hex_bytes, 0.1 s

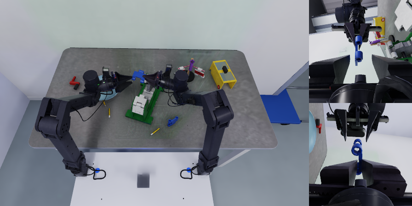R -35 682 572, -96 -9 28, 5 -99 -16, 6. L -109 691 556, 95 2 31, -7 99 14, 43. Camera 928, 2 85 52, 100 -2 0

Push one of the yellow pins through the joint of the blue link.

800800800800800800FFF81480C7707AF7E1820852
